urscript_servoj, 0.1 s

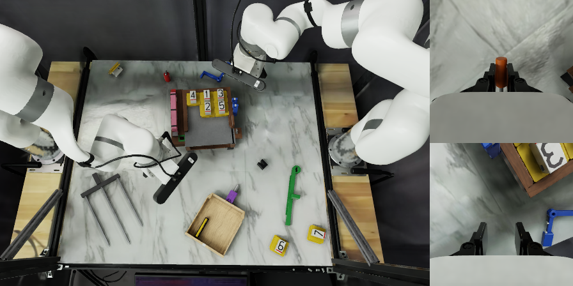R joints -32 0 -47 1 48 -95, 228 -167 131, 0 0 -100, 48 88 0, 35. L joints -11 6 -41 4 36 24, -75 125 50, 0 0 -100, 79 -62 0, 15. Camera -317 -66 991, 33 1 -94, 1 -100 0
servoj([-0.5538, -0.0061, -0.8154, 0.0195, 0.8415, -1.6539]) # right
rq_move(155) # right
servoj([-0.1932, 0.1086, -0.7242, 0.0664, 0.6231, 0.4151]) # left
rq_move(213) # left

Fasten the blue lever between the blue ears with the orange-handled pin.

servoj([-0.6331, 0.2050, -0.9982, 0.0186, 0.8169, -1.7241]) # right
rq_move(152) # right
rq_move(255) # left
